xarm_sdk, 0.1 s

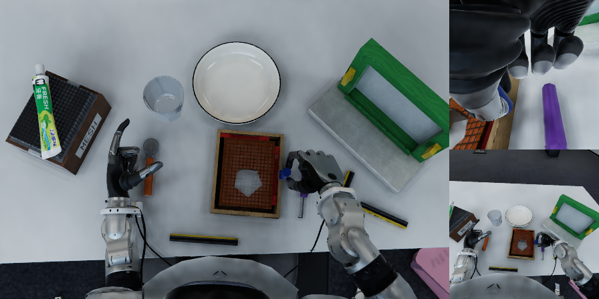R 254 -121 41, 0 62 -78, -100 3 2, 16, tips 8 -78 134, 6 -107 134, 13 -74 87, 27 -78 83, 40 -81 75. L 286 148 91, 59 -76 26, 80 60 -5, 85, tips -15 44 135, -16 150 126, 5 79 82, 19 82 79, 34 82 75. Camera 61 -6 947, 25 1 -97, 4 -100 0
right.set_servo_cartesian([254.4, -121.3, 41.4, 178.7, 38.5, -92.3])
right.set_gripper_position(161)
right.move_thumb(7.7, -77.9, 134.3)
right.move_index(5.6, -106.9, 134.0)
right.move_middle(13.1, -74.0, 87.2)
right.move_ring(26.9, -78.0, 82.6)
right.move_little(39.8, -80.9, 74.6)
left.set_servo_cartesian([286.1, 148.0, 90.7, -11.9, 74.7, -64.6])
left.set_gripper_position(850)
left.move_thumb(-15.1, 44.3, 135.2)
left.move_index(-16.5, 150.5, 126.1)
left.move_middle(5.0, 78.8, 82.1)
left.move_ring(19.4, 82.4, 79.2)
left.move_little(33.9, 82.5, 75.2)

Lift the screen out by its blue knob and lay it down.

right.set_servo_cartesian([250.0, -113.2, 42.4, 178.4, 39.5, -91.0])
right.set_gripper_position(0)
right.move_thumb(7.6, -77.5, 134.5)
left.set_servo_cartesian([286.1, 148.0, 90.7, -11.9, 74.7, -64.7])
